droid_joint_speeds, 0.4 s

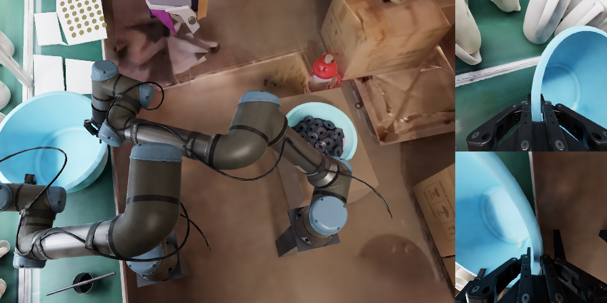R joints -30 -137 -51 -73 115 67, 439 407 882, -28 31 -91, -13 -95 -28, 19. L joints -11 -76 -131 -50 73 3, 284 657 880, 35 17 -92, 91 -29 29, 20. Camera -154 67 2011, 37 -8 -92, -20 -98 0

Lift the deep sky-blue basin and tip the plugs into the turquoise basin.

[-0.02, 0.02, 0.08, -0.11, 0.00, -0.02, 0.40, 0.03, 0.11, 0.05, -0.16, 0.00, 0.04, 0.40]
